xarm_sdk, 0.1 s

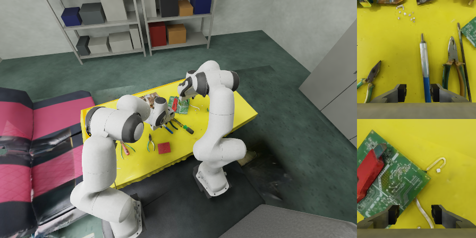R 593 -428 68, -1 0 -100, 11 -99 -1, 51. L 430 -123 74, 3 1 -100, 30 -95 0, 39. Camera -220 34 1056, 54 -23 -81, -40 -92 0
right.set_servo_cartesian([592.7, -428.1, 68.3, -179.7, 0.7, 6.6])
right.set_gripper_position(559)
left.set_servo_cartesian([430.1, -123.0, 73.8, 179.9, -1.8, 17.3])
left.set_gripper_position(427)

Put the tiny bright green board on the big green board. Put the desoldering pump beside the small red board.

right.set_servo_cartesian([549.4, -453.4, 76.4, -180.3, -0.2, 22.0])
right.set_gripper_position(562)
left.set_servo_cartesian([439.8, -143.4, 68.0, 180.2, 0.0, 21.9])
left.set_gripper_position(435)
